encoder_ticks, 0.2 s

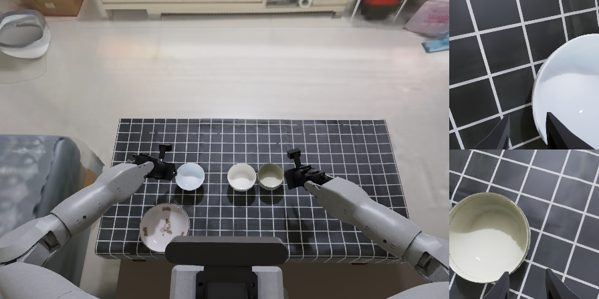R joints -39 -61 70 105 -87 -34 -25, 557 -234 115, 48 25 -84, 34 -94 -8, 29. L joints 45 56 -73 -92 101 44 -20, 575 230 77, 24 -33 -91, -25 -93 27, 29. Camera 61 -8 1307, 45 2 -89, 1 -100 -2
1599,1349,2844,3240,1055,1665,1768,29,2556,2685,1220,1001,3192,2546,1820,29

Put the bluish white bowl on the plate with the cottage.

1599,1349,2844,3240,1055,1665,1768,30,2560,2661,1213,1035,3173,2536,1843,30
